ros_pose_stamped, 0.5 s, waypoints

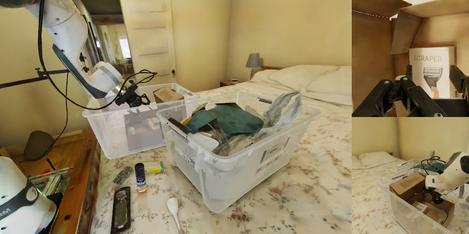R 445 388 89, 57 -15 -80, -82 -6 -57, 57. Camera 394 -385 431, 24 86 -45, 95 -31 -8
pose: {position: {x: 0.4449, y: 0.3879, z: 0.0893}, orientation: {x: -0.677, y: 0.666, z: -0.272, w: 0.155}}
gripper: {position: 0.0566}

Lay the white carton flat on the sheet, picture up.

pose: {position: {x: 0.4522, y: 0.3906, z: -0.0141}, orientation: {x: -0.670, y: 0.665, z: -0.284, w: 0.166}}
gripper: {position: 0.0563}
